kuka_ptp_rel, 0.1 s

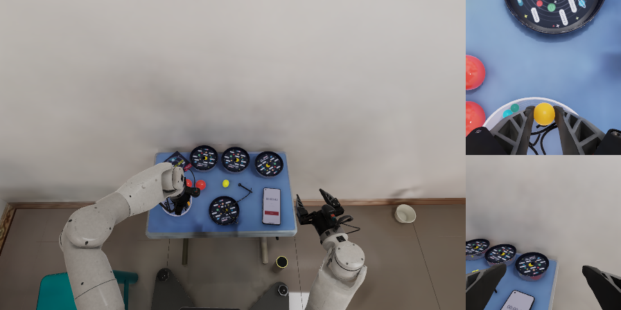R joints -92 -81 123 -128 -5 49 53, 453 -302 245, 93 27 -27, 28 -96 1, 82. L joints -9 -61 39 -73 -46 24 -50, 490 141 39, 0 -16 -99, -100 3 -1, 20. Camera 59 -31 1197, 50 -1 -87, 2 -100 2

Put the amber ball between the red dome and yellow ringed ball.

L: PTP_REL {A1 -1.65, A2 0.49, A3 -0.06, A4 -0.91, A5 -0.08, A6 0.52, A7 -1.23}
L: GRIP(13.2)
